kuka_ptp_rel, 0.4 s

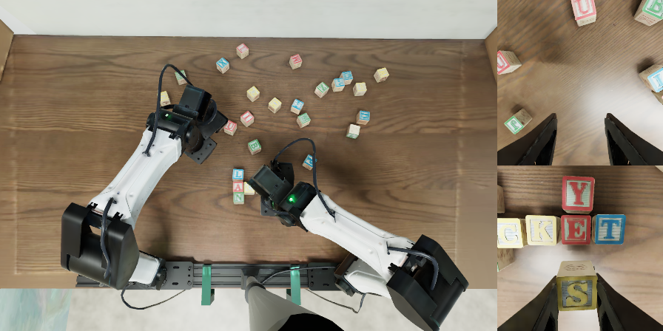R joints 48 81 46 -42 8 47, 196 -68 66, 25 6 -97, 2 -100 -5, 29. L joints -20 94 71 -54 -1 21, 326 137 123, 23 -6 -97, -63 -77 -10, 43. Camera 29 18 909, 30 -1 -95, 1 -100 1

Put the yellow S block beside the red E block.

R: PTP_REL {A1 0.07, A2 0.02, A3 0.08, A4 -0.08, A5 0.15, A6 0.11}
R: GRIP(18.5)
L: PTP_REL {A1 0.07, A2 0.24, A3 0.28, A4 -0.13, A5 0.00, A6 0.14}
L: GRIP(44.4)
